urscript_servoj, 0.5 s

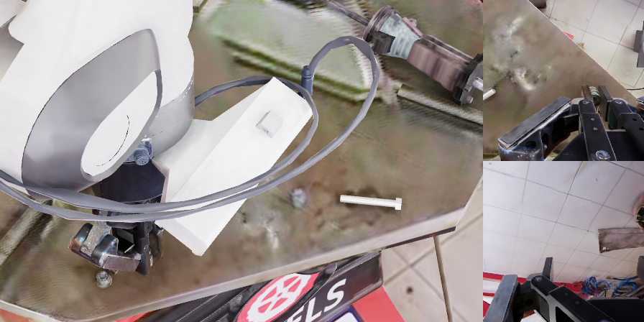R joints -1 -63 -9 -159 -5 126 -6, 351 -437 -99, 49 1 -87, 0 100 1, 88. L joints 8 -26 -6 -107 -3 79 -89, 380 369 30, -3 -1 -100, -100 0 3, 14. Camera 13 55 810, 50 31 -81, 53 -85 1
servoj([-0.0212, -1.1072, -0.1587, -2.7783, -0.0849, 2.2015, -0.1020]) # right
rq_move(1) # right
servoj([0.1402, -0.4590, -0.1134, -1.8608, -0.0500, 1.3755, -1.5452]) # left
rq_move(215) # left

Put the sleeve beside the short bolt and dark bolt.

servoj([0.1466, -0.5167, -0.1179, -1.9400, -0.0508, 1.4270, -1.5653]) # left
rq_move(255) # left
